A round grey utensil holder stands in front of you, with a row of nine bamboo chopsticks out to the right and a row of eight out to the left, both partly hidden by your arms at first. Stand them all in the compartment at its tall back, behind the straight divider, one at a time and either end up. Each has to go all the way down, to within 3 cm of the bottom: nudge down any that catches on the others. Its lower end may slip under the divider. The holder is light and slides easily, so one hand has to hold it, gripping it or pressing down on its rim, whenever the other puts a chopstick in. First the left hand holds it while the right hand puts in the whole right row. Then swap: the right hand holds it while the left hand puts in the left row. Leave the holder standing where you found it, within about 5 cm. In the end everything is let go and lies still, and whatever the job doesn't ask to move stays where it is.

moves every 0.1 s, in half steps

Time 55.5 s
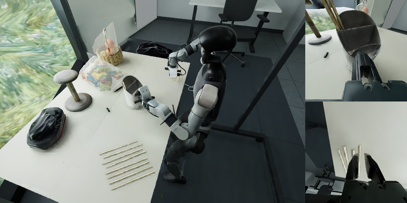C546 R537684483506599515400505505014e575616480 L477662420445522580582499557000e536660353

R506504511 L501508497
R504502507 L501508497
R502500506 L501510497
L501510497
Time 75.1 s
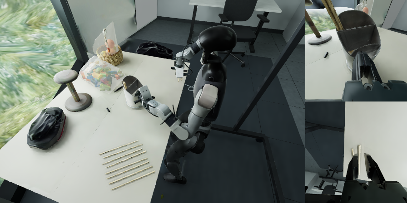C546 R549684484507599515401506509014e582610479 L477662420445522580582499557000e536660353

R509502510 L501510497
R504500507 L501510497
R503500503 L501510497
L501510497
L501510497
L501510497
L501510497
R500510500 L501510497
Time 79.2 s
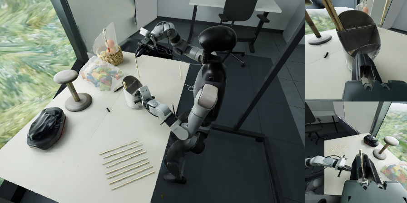C546 R476604425432532434429494570003e541613465 L477662420445522580582499557000e536660353

R413448522467512521498 L501508497
R444464522480506517498 L501508497
R467476515489502512498 L501508497
R488480502497498509498 L501508497
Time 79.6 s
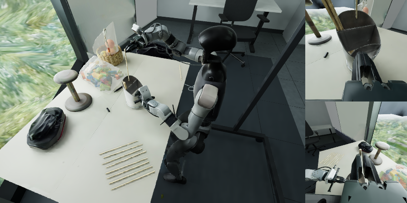C546 R465602431426519436435499576003e538613462 L477662420445522580582499557000e536660353

R497480490500496506498 L501508497
R503480484502494506498 L501508497
R505480484502494506498 L501508497
R505480484500494506498 L501508497
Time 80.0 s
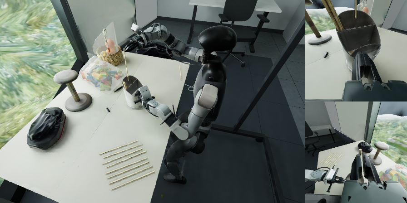C546 R465601431426519436434498576003e538613462 L477662420445522580582499557000e536660353

R505480484501494508498 L501508497
R505484488500496506498 L501510497
R505488490 L501508497
R503492495 L501508497
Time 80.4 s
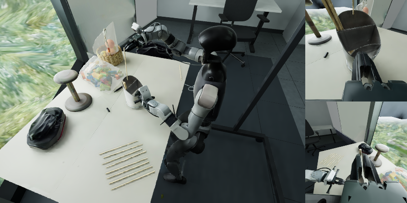C546 R465599429426517435433496574003e538612462 L477662420445522580582499557000e536660353

R501496497 L501510497
L502508499
L501508497
L501508497
R500518500 L501508497
R500536500501500497498 L501508497
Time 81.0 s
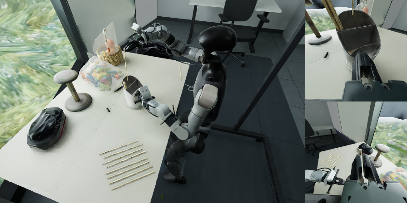C546 R465601429427517434433497574003e538614462 L477662420445522580582499557000e536660353

R492574494504500494498 L501508497
R486600488508500491498 L501508497
R478620484511500488498 L501508497
R474624485513502489498 L501508497
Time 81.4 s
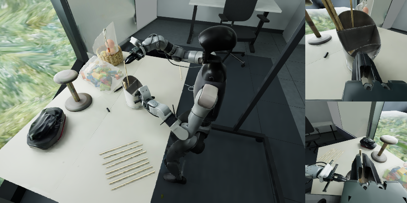C546 R463619426429524434432500573003e538622461 L477662420445522580582499557000e536660353

R476616491510502493498 L501508497
R480606496509504495498 L501508497
R487574500508502498498 L501508497
R492550501506502500498 L501508497
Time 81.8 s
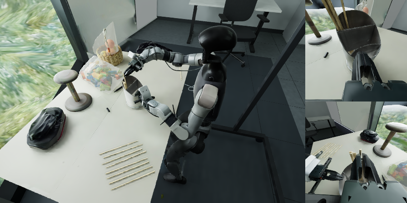C546 R460635425429529436433500574003e538629459 L477662420445522580582499557000e536660353

R494526502504500501514 L501510497
R498514501503500501512 L501508497
R507502510506500498508 L501508497
R518492515510500497500 L501510497
